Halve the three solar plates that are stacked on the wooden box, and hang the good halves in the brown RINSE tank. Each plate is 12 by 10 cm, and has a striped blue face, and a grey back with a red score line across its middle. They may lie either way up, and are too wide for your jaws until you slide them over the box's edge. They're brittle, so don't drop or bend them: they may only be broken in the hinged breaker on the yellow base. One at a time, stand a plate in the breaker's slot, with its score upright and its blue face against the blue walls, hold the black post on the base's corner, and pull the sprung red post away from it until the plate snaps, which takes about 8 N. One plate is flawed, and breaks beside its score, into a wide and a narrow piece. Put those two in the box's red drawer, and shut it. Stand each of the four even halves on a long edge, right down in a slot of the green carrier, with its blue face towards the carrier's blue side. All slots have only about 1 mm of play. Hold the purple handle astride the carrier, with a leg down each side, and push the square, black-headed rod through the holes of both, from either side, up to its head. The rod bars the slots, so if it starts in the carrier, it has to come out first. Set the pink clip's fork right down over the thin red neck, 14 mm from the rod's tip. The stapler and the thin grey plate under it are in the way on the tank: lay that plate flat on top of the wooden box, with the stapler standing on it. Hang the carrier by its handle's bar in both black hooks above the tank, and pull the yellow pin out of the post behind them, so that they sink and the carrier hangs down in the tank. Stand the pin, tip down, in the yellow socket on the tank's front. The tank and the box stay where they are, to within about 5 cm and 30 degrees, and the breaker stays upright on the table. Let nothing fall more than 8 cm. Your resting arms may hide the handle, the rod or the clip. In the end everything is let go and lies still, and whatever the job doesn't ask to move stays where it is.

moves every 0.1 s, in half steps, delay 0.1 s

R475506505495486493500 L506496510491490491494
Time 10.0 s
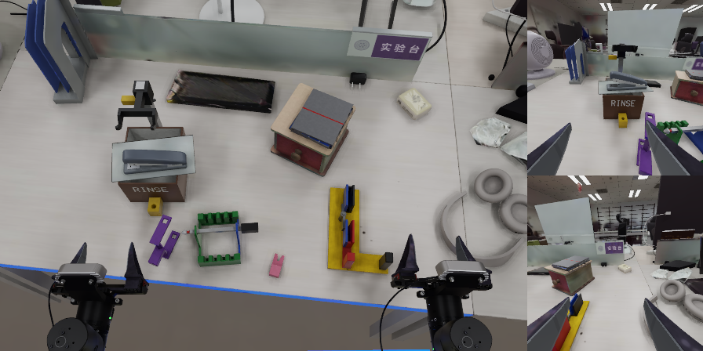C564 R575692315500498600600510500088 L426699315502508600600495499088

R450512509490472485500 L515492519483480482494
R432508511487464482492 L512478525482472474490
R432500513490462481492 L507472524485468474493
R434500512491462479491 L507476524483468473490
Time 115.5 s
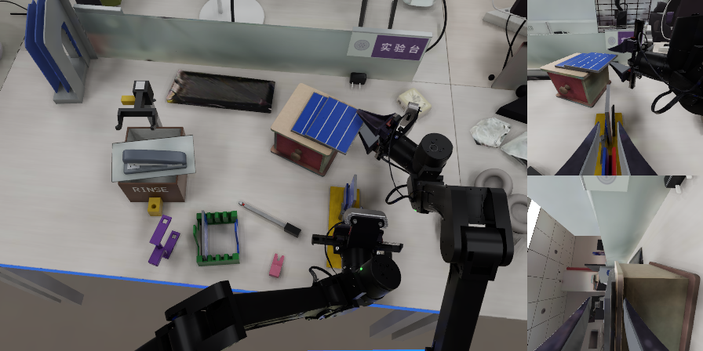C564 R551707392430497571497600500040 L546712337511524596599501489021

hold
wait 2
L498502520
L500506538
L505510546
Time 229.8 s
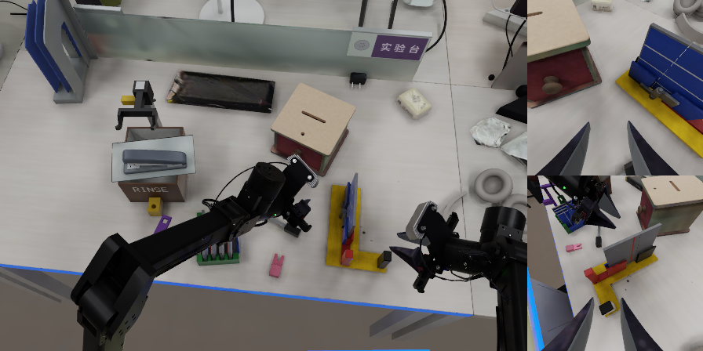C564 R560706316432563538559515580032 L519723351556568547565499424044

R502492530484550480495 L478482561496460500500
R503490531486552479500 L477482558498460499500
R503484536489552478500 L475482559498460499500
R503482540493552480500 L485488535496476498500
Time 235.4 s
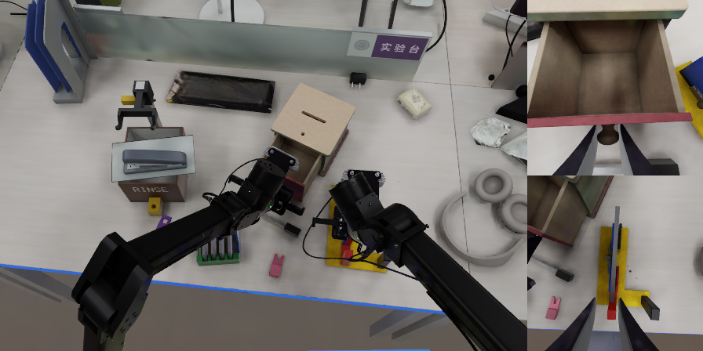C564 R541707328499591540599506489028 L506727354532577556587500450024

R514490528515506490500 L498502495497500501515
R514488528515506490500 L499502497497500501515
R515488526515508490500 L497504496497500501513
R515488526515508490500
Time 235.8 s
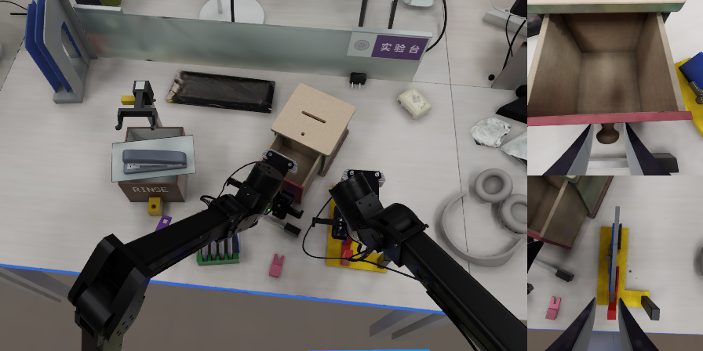C564 R541707328499591540599506489028 L506728353532577555587499450037

R515490526515506490500
R515490526515506490500
R515490526515506490500
R515490526515506490500
R514490528515506490500
R514490528515506490500 L490478481499500502489
R515490526515506490500 L480456466500500500489
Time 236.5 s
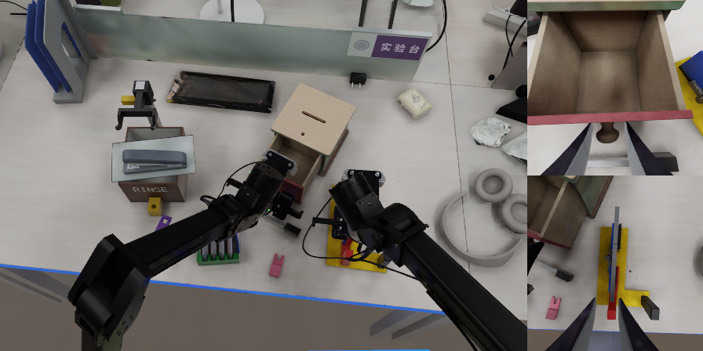C564 R541707328499592540599506489028 L505728353532578554587499450036

R515488526515506490500 L479444463500500500494
R515488526515508490500 L487464477
R515488526515508490500 L486478479499500502472
R514488528515506490500 L485482478499500502472
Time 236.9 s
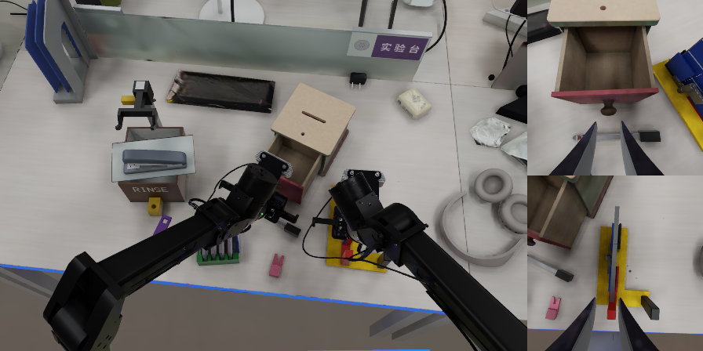C564 R541707328499592540599505489028 L502719347532578554587499450021

R514490528515506490500 L487474482502498501486
R515490526515506490500 L490478485
R515490526515506490500 L491484488
R515490526515506490500 L491488491
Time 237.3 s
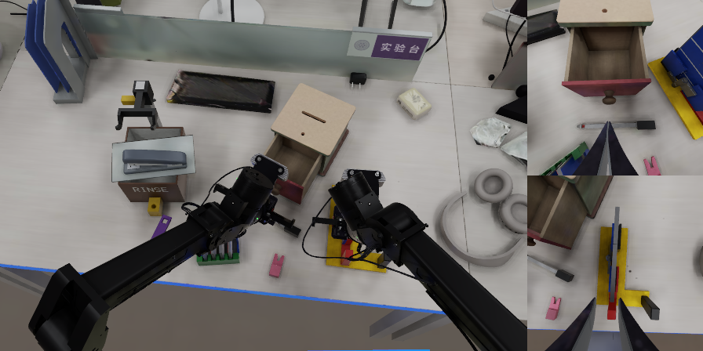C564 R541707328499592540599505489028 L500715344532577555587499450000

R515490526515506490500 L491488491
R515490526515506490500 L491488491
R514492521511506492500 L493486492
R510494515507504495500 L494488494
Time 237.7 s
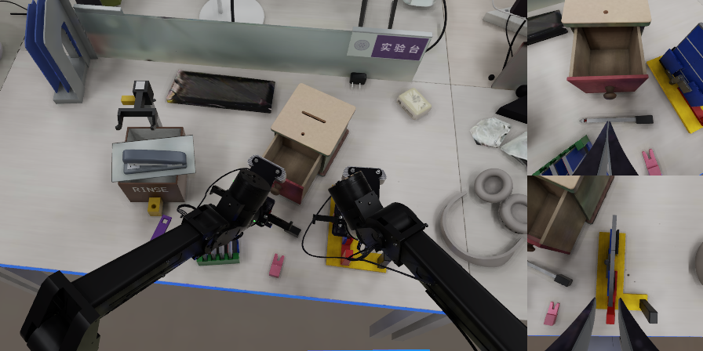C564 R542706330502590544599504488028 L499713342532578554587499450000

R507496508505502496500 L495494497
R505498507
R505498507
R505498507
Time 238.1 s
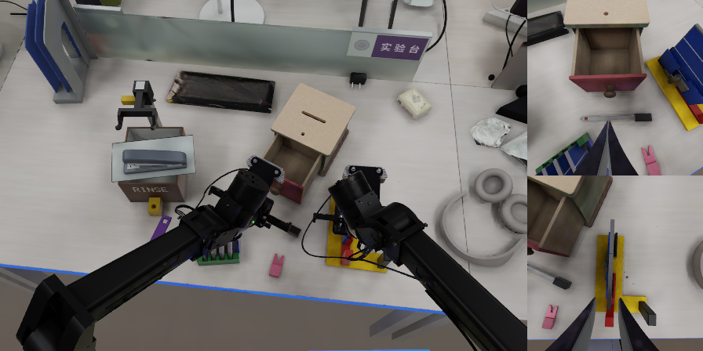C564 R542706330503589545599503487028 L499712341532578554587499450000

R506496506
R506496506
R506498506
R506498506
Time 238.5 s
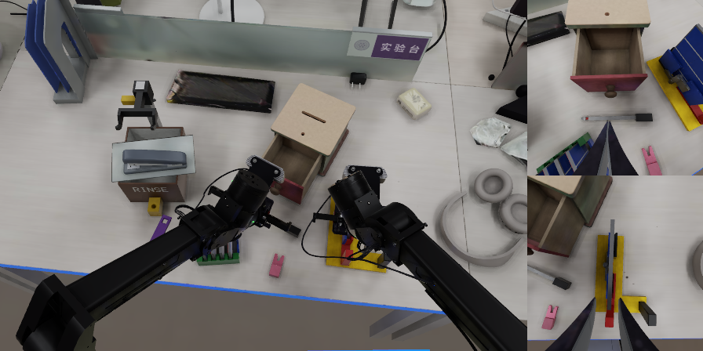C564 R542706330503589545599503487028 L498712341532577555587499451000

R506496506
R506496506
R506498506
R506498506
R506496506
R508512515504502497500 L486496497
R511528526505504496500 L469492494
R509538530505502496500 L463490493
R510536528 L459490496
R507518520 L461492492
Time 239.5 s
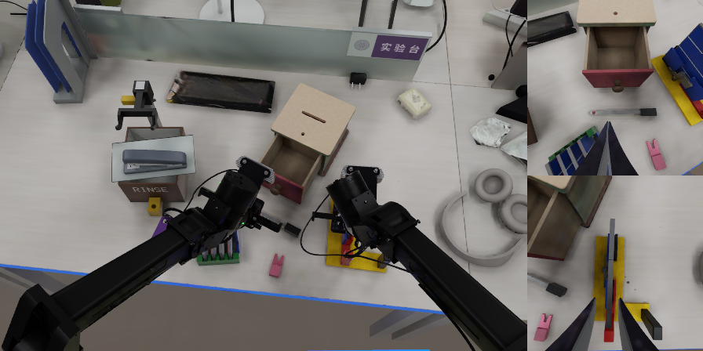C564 R543712333504589545599502487028 L493710340531577555587500452000

R505506512 L461492492
R503498506503502499473 L478496495
R504500505503502499473 L493502496
R504500505501502498486 L502504496
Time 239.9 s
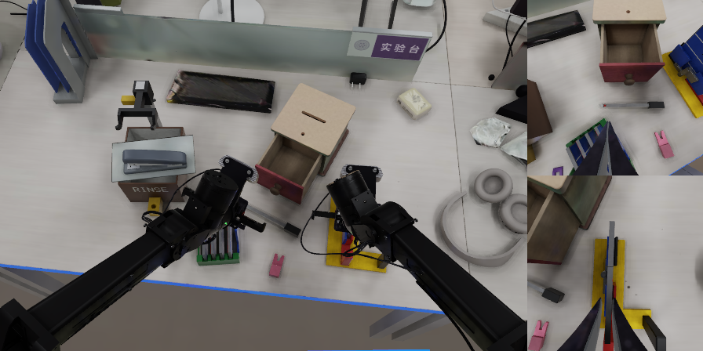C564 R543713335504589546599502487010 L486708339531577556588500452000

R503500504501500498495 L503502499
R503500504501500498495
R503500504503500499495 L504500500
L504500500
L504500500
R501474503 L504500500
R501448503 L504500500
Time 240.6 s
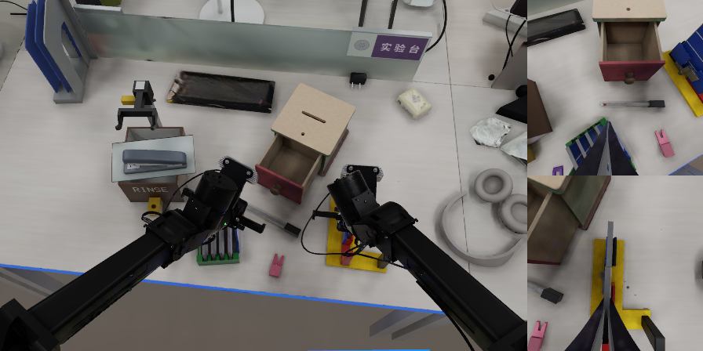C564 R543713335504589546599502487006 L486709339531577555588500452000

R502428501
R503426499
R496424500
R490422501502504501495
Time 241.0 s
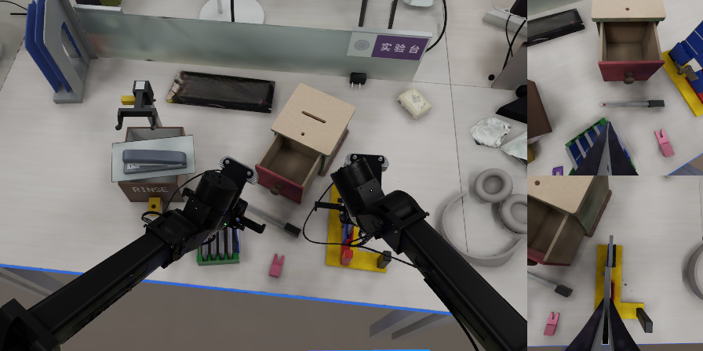C564 R543703335504589546599502487006 L486709339531577555587500451000

R491440500
R483452511502510505495
R473450524504514509495
R462462545508520518495
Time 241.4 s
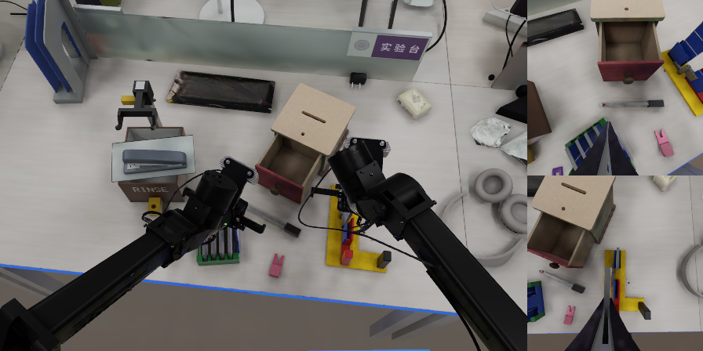C564 R539689337502588547599506485006 L486709339531578555587500451000

R459480555508524523495
R470494543506520519495
R468492546507520520495
R462486557510522524495
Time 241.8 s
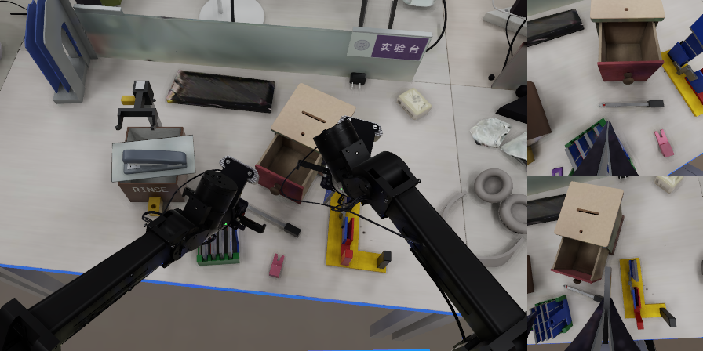C564 R532686345497587550595518474006 L486709339531577555587500451000

R468490551510518519495
R471492546510518519495
R469492545510518519495
R468494546510518519495
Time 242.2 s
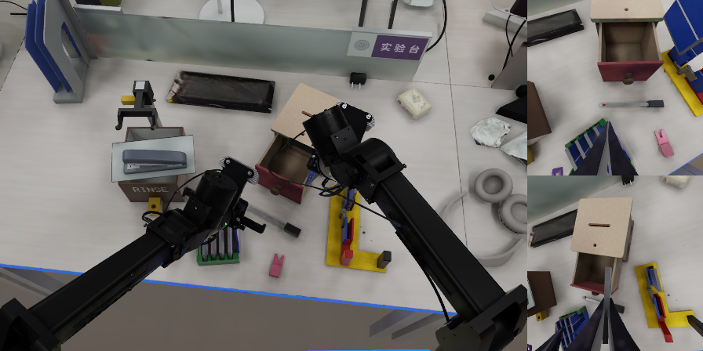C564 R526686354493584554588531465006 L486709339531577555587500451000

R480494532507512513495
R485496524506510510495
R486500522507508508495
R486502522507508508495
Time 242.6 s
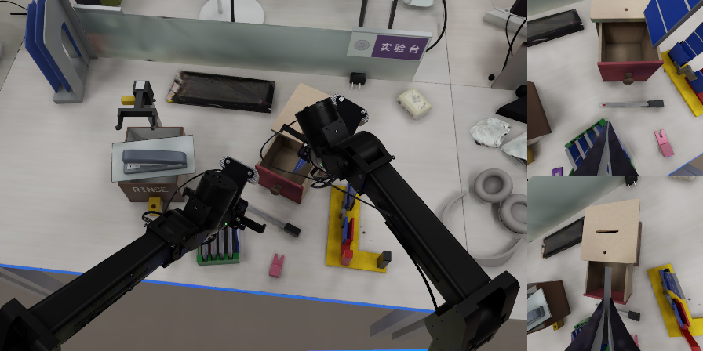C564 R523686359490582556584537460006 L486709339531577555587500451000

R487502520505508507495
R489502517503506506495
R490500515504506505495
R489496517506506506495
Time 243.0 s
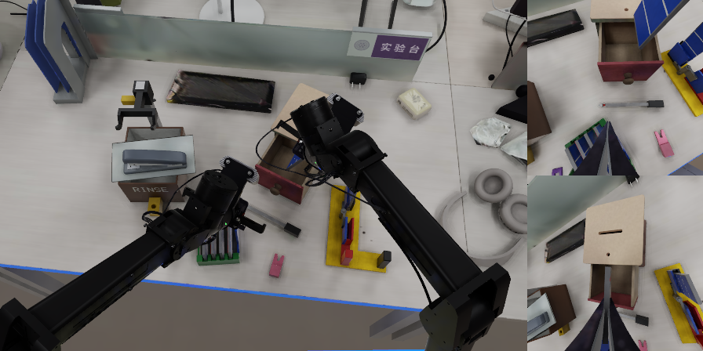C564 R521689362489581558580541457006 L486709339531577555587500451000

R489496517508506507495
R495496513506506506495
R498494508504504502495
R500496504
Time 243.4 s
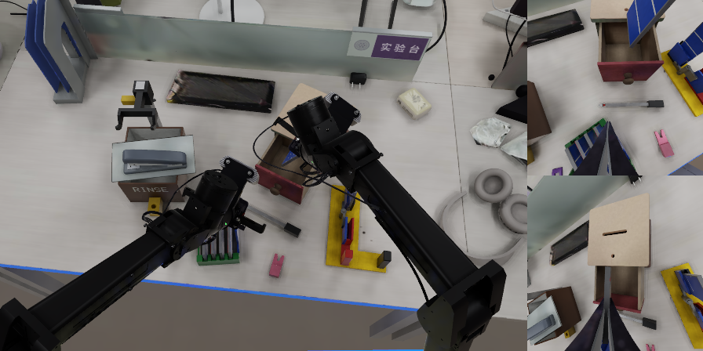C564 R519689363488580559578545456006 L486709339531577555587500451000

R502496505
R502492505
R503492504
R503494504
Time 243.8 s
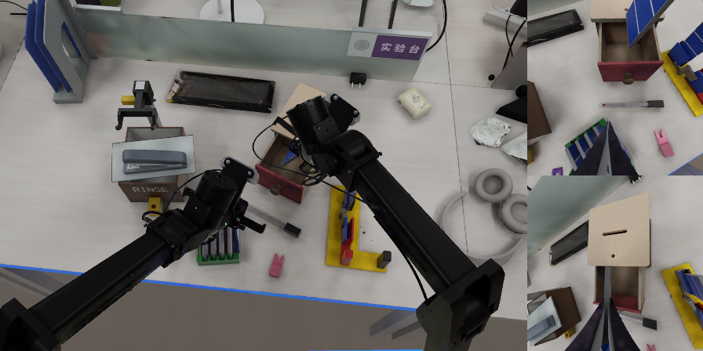C564 R519689364488580559578544456006 L486709339531577555587500451000

R501494503
R501494503
R503494504
R503494504
R503494504
R503494504
R497512501505502503495
R491530500508502507495
R486548501511502513495
R483550507516502518495
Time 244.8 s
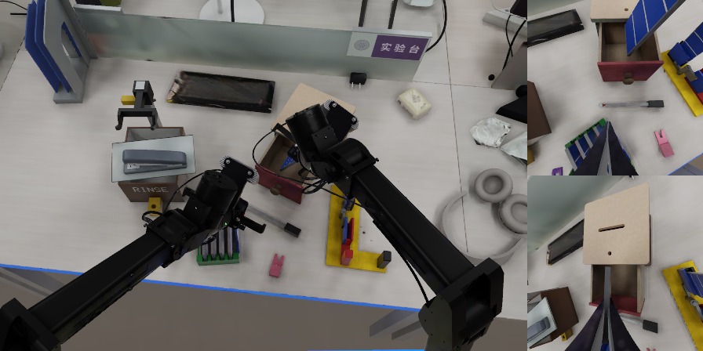C564 R518695363487579560577546456006 L486709339531577555587500451000

R483548511516500520495
R482544513515500519495
R482540513515500519495
R483538514515500519495
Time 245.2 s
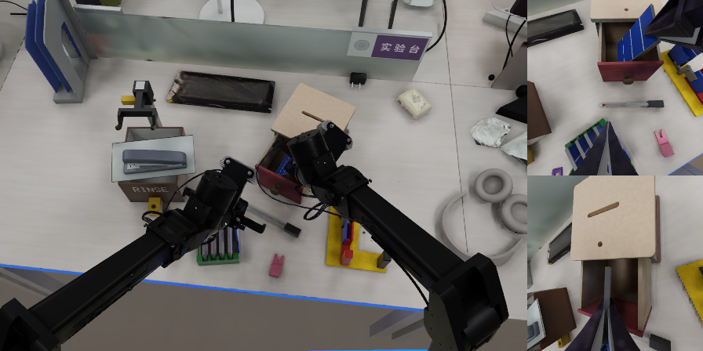C564 R516706362481575564573554458006 L486709339531577555587500451000

R483540514514500521495
R483542514514500521495
R489524512509500512495
R494508506504500505495
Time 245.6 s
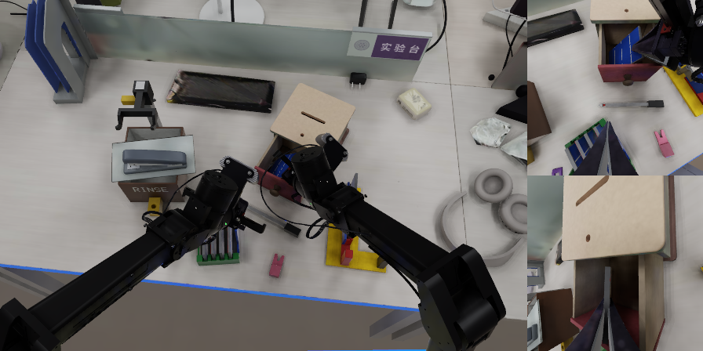C564 R514715364472566570565566463006 L486709339531577555587500451000

R498506499499500502514
R499508497497500501508
R500510496498500499505
R503512495
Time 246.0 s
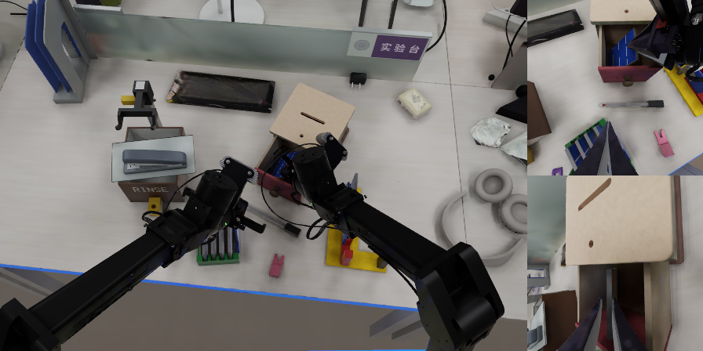C564 R513715365471564572563569465014 L486709339531577555587500451000

R505510496
R505512496
R510484482
R516458470
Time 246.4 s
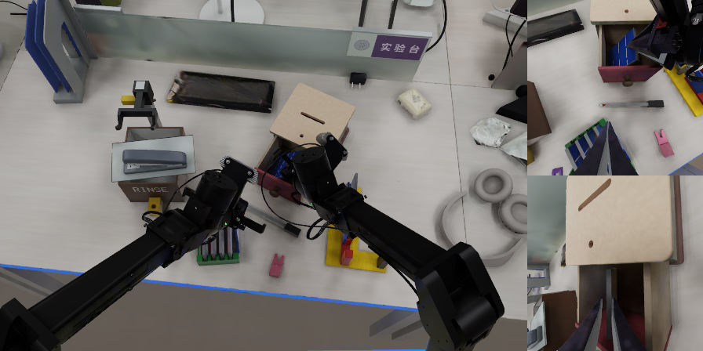C564 R513714365471564572563569464013 L486709339531577555587500451000

R525444462494498494500
R528446461496496491500
R541458458493490480500
R550468459490484472500
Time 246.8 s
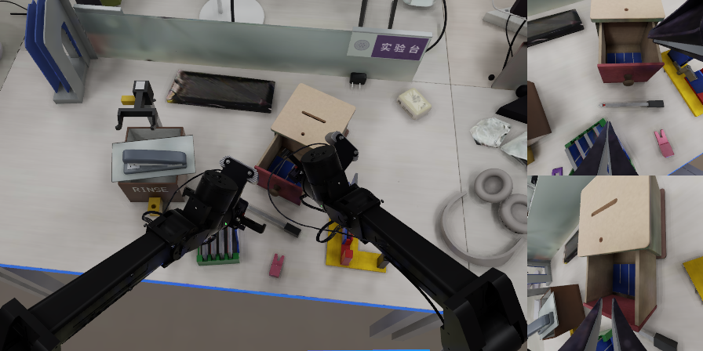C564 R517705358472567569567565464013 L486709339531577555587500451000

R557478458487482466508
R560484457488480464508
R558488461488480464508
R557494467488480464500
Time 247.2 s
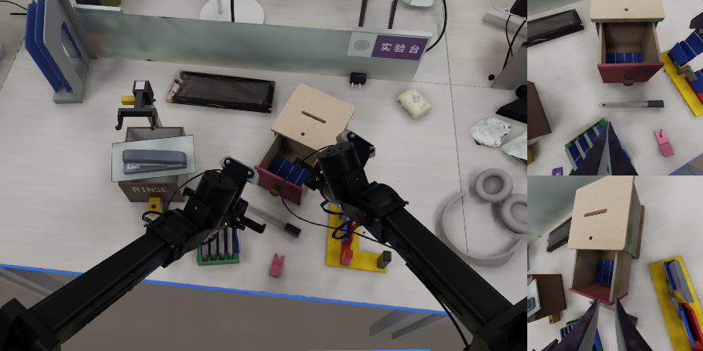C564 R527700351479576562581548468021 L486709339531577555587500451000

R553502474488480464500
R552508480489480462500
R534504489493488476500
R531510494494488478500
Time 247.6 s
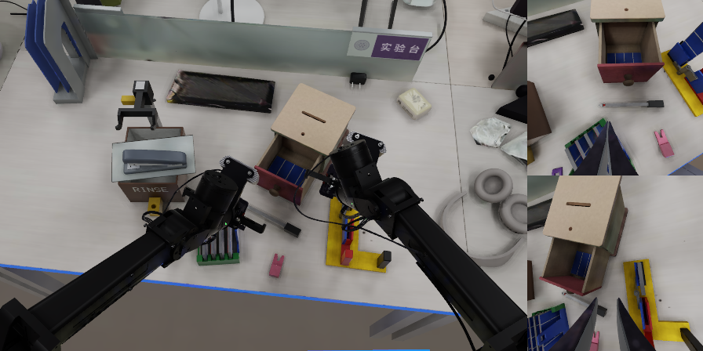C564 R535700347489583554593529475024 L486709339531577555587500451000

R529514497492488477500
R530516498493488476500
R520510497495492484500
R517508498496494486500
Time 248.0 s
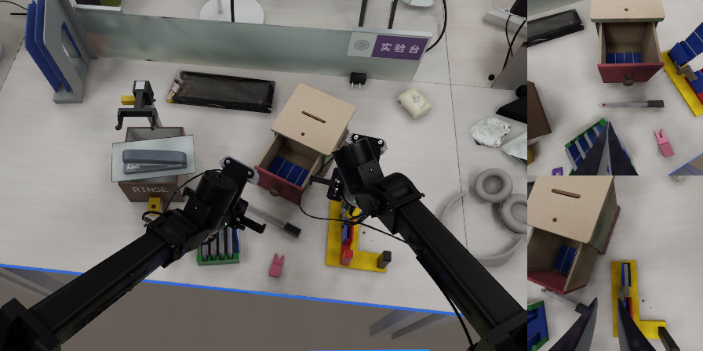C564 R540703346495587550597516481024 L486709339531577555587500451000

R516508500496494486500
R519510499497494485500
R521508500496494486500
R521510500496494486500
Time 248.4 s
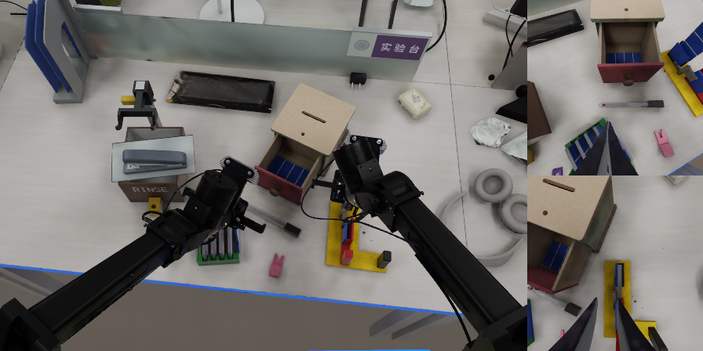C564 R542704346499588548598509484024 L486709339531577555587500451000

R519512499494494485500
R512506500497496489500
R508502498498498495500
R504500500
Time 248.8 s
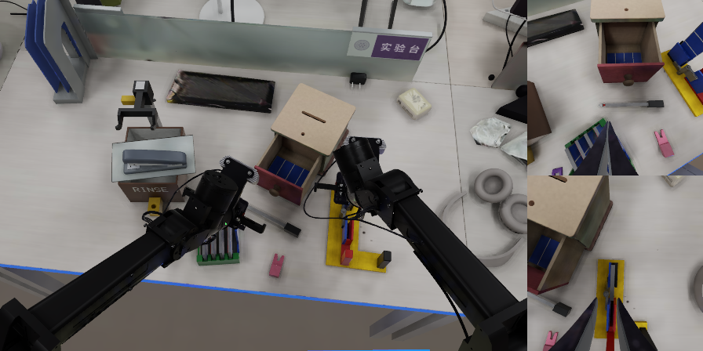C564 R544706346503589546599503487024 L486709339531577555587500451000

R504500500
R504498500
R504500500
R504500500
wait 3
R507516508501502498500
R511532517
R510540524
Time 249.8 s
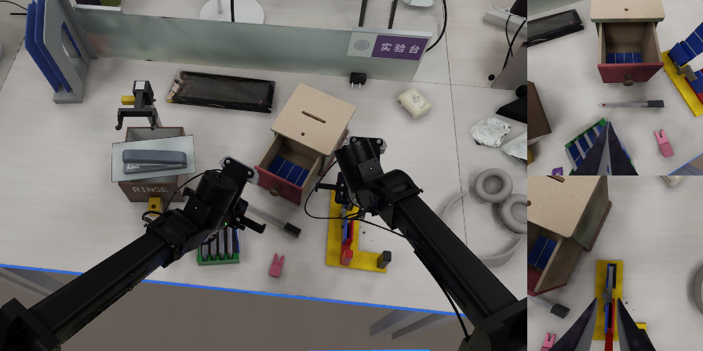C564 R545707346504589546599503487024 L486709339531577555587500451000

R505540523
R499524515
R496510507
R496502503500500500476
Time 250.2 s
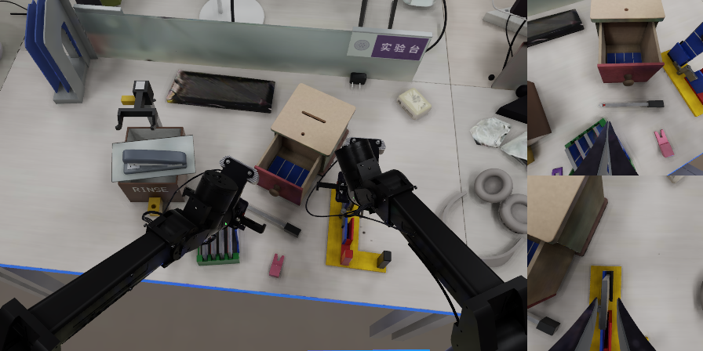C564 R546713350505588546599502486024 L486709339531577555587500451000

R497504501500500500476
R497502501500500500489
R500502500500500500495
R500502500500500500495
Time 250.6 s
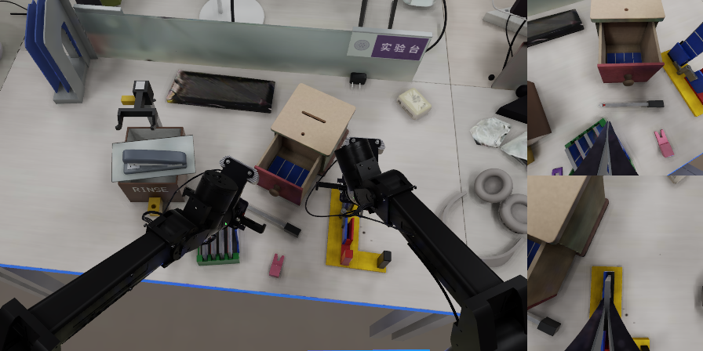C564 R546713350504588546599502486005 L486709339531577555587500451000

R500502500500500500495
R500476500
R500448500
R500430500
R502428496
R488432498502506505495
